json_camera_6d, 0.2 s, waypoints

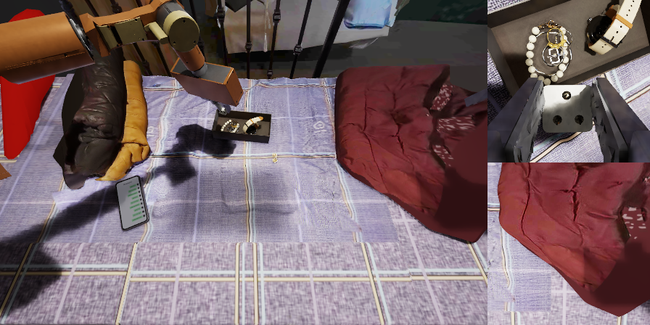R 461 -115 348, 0 18 98, 100 -3 0, 84. L -59 -162 570, 26 30 92, 87 34 -35, 21. Camera 586, 0 -45 -89
{"right": {"position": [0.461, -0.115, 0.348], "rotation": [-0.026, -0.983, 0.182, 1.000, -0.026, 0.004], "gripper": 0.084}, "left": {"position": [-0.059, -0.162, 0.570], "rotation": [0.414, -0.894, 0.173, 0.873, 0.336, -0.354], "gripper": 0.021}}

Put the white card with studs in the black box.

{"right": {"position": [0.463, -0.116, 0.347], "rotation": [-0.026, -0.983, 0.182, 1.000, -0.026, 0.004], "gripper": 0.084}, "left": {"position": [-0.054, -0.155, 0.571], "rotation": [0.418, -0.891, 0.179, 0.871, 0.336, -0.359], "gripper": 0.019}}
